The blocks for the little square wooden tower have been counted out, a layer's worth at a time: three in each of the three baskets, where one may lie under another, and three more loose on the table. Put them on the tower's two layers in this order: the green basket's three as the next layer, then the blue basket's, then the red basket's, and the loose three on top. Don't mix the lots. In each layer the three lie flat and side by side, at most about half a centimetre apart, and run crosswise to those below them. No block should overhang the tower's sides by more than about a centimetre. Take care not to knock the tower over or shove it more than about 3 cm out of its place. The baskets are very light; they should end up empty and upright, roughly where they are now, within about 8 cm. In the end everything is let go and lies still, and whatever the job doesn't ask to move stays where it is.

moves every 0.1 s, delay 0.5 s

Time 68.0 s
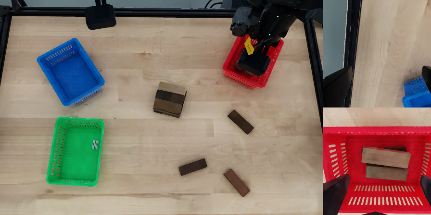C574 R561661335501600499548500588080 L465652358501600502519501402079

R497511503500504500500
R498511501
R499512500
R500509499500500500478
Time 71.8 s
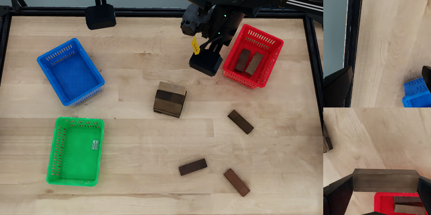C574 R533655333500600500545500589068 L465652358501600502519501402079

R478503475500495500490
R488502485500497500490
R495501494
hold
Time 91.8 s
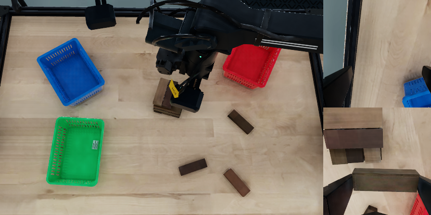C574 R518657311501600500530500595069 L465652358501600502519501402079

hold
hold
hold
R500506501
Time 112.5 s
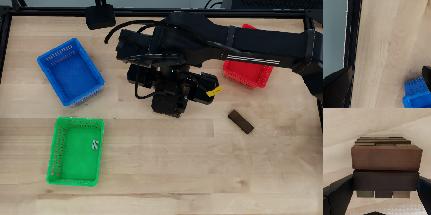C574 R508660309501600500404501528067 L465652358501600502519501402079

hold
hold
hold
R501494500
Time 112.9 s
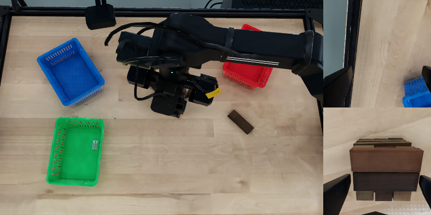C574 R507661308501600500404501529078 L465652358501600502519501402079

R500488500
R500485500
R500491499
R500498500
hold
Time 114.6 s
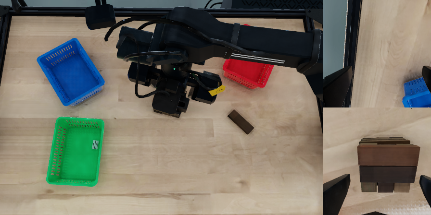C574 R509656308501600500405501530079 L465652358501600502519501402079

R535506487500512500500
R538508487499512500500
R539509487499512500500
R539511488499511500500
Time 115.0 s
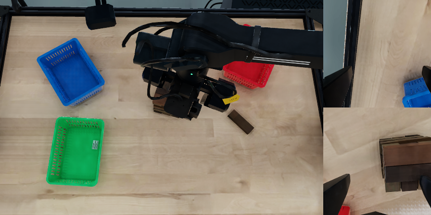C574 R517655305502600500408502540079 L465652358501600502519501402079

R538512489500510500500
R535513489500510500500
R532513491500509500500
R527512493500507500500
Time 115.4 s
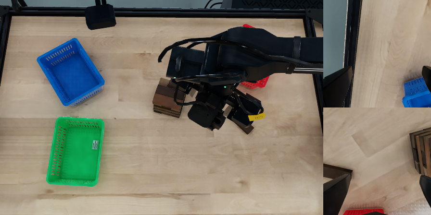C574 R532657300502600500416501555079 L465652358501600502519501402079

R520508495500505500500
R512505497500504500500
R505502499
R501501500
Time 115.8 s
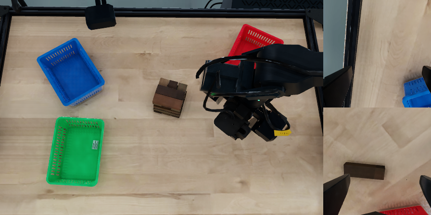C574 R547662295502600500425501566079 L465652358501600502519501402079

hold
hold
hold
hold
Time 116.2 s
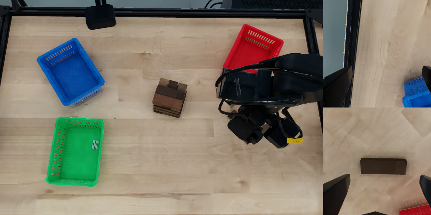C574 R554664294502600500429501571079 L465652358501600502519501402079

R500505500
R501512500
R501515501
R500511501
R500510501
R501513500
R501516501
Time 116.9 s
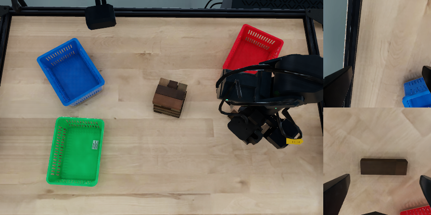C574 R554666294501600500430501571079 L465652358501600502519501402079

R501509500
R500508501
R500510500
R501507500
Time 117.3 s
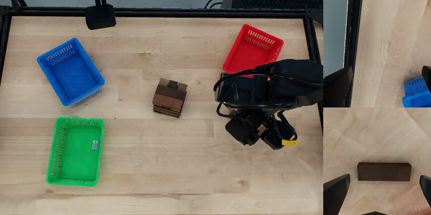C574 R554671294501600500430501571079 L465652358501600502519501402079

R501502500500499500479
R501500500500499500479
R501501500500500500487
R500500500500500500490
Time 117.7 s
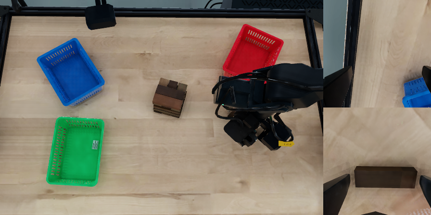C574 R554675294502600500430501571079 L465652358501600502519501402079

R500500500500500500490
R500500500500500500490
R501494500
R500488500
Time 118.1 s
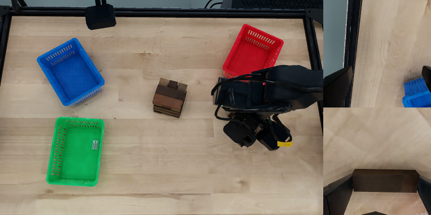C574 R554676294501600500429501571069 L465652358501600502519501402079

R499485501
R500486500
R500485500
R500485500
R500485500
R500491500
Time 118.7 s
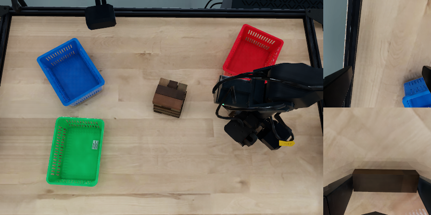C574 R554674294501600500429501571069 L465652358501600502519501402079

R500497500
hold
hold
hold
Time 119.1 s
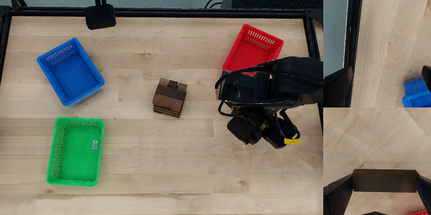C574 R554667294502600500429501571069 L465652358501600502519501402079

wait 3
R498499501
R492497503500499500490
R485493505500496500490
R479489507500494500490
R473487509500493501490
R469486512501492501490
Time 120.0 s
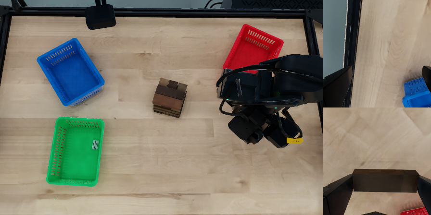C574 R554666294502600500429501571069 L465652358501600502519501402079

R466486513501490500490
R464486514500489500490
R463487516500489500490
R464489517501489500490
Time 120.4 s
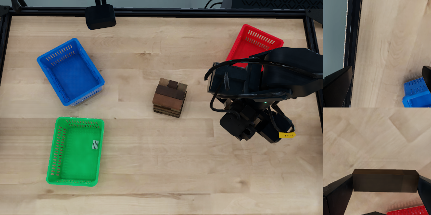C574 R548663296502600500426501567069 L465652358501600502519501402079

R465490517501489500490
R468492516500489500490
R471494515500489500490
R474496514500490500490
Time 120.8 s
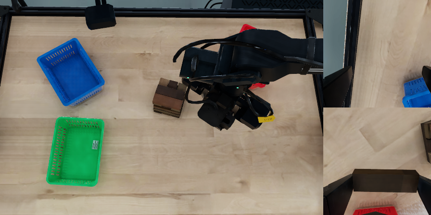C574 R534658302501600500417501556069 L465652358501600502519501402079

R477497513501491500490
R482498512501492501490
R486500510500494500490
R490500507500495500490
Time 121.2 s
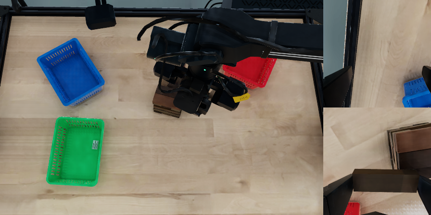C574 R520655308501600500410501543069 L465652358501600502519501402079

R494501504
hold
hold
hold
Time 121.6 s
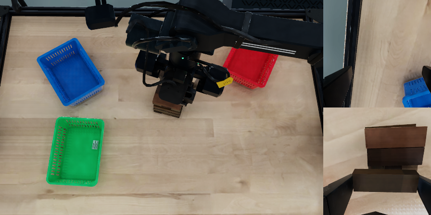C574 R511654313501600500405500531069 L465652358501600502519501402079

hold
hold
hold
hold
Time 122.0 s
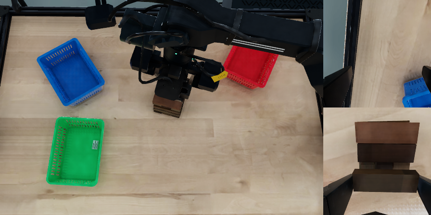C574 R509655314501600500404501528069 L465652358501600502519501402079

R500505499
R499510500
R500508500
R500507500
R500509500
R500507499
R500504498
R500502498
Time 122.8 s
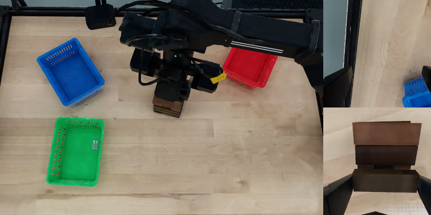C574 R509657314501600500404501528069 L465652358501600502519501402079

R500503498
R499503499
R500502499500499500514
R501501500500499500512
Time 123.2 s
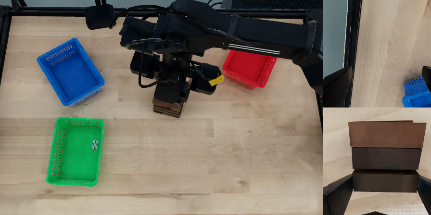C574 R509660314501600500404501528069 L465652358501600502519501402079

R500502500500500500509
hold
hold
hold
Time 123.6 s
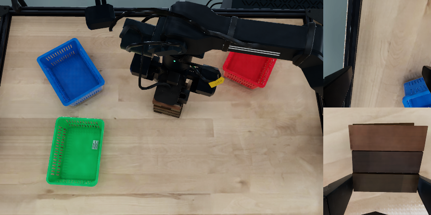C574 R509660314501600500404501528069 L465652358501600502519501402079

hold
R501494499
R501488499
R500486500
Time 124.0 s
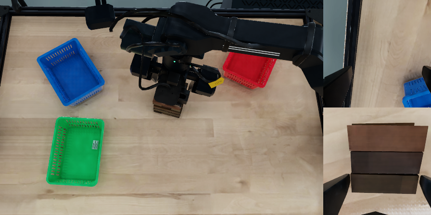C574 R509661314501600501404501528079 L465652358501600502519501402079

R500485501
R500484501
R501487500
R500494500
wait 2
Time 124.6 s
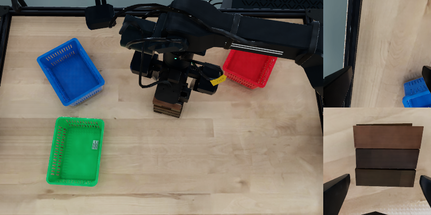C574 R509657314501600500404501528079 L465652358501600502519501402079

hold
hold
R511498516500505500500
R538495548500515500500
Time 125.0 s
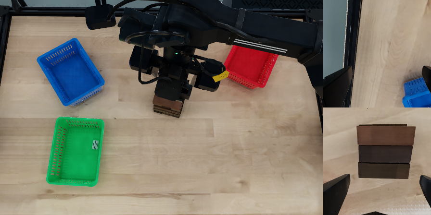C574 R509653313501600501404501528079 L465652358501600502519501402079

R563493568500523500500
R558495556500520500500
R528498524500509500500
R506500504
R499500498
hold
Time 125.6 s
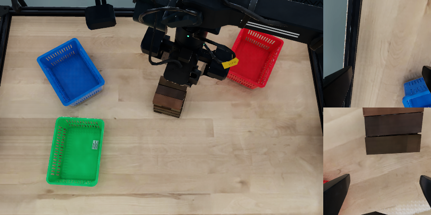C574 R518651325501600500408501540079 L465652358501600502519501402079

hold
hold
hold
hold
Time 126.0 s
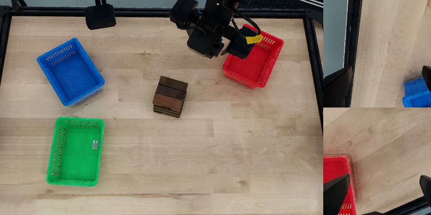C574 R529650335501600500414501552079 L465652358501600502519501402079

hold
hold
hold
hold
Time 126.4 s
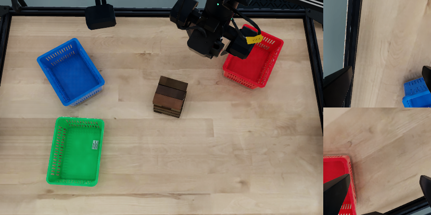C574 R529650335501600500414501552079 L465652358501600502519501402079

hold
hold
hold
hold
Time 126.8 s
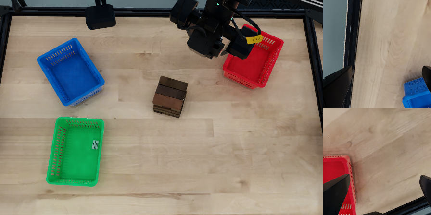C574 R529650335501600500414501552079 L465652358501600502519501402079

hold
hold
hold
hold
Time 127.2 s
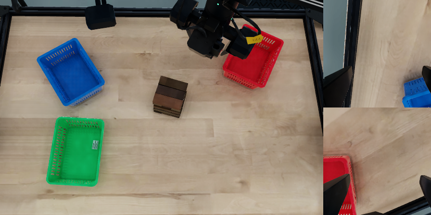C574 R529650335501600500414501552079 L465652358501600502519501402079

done
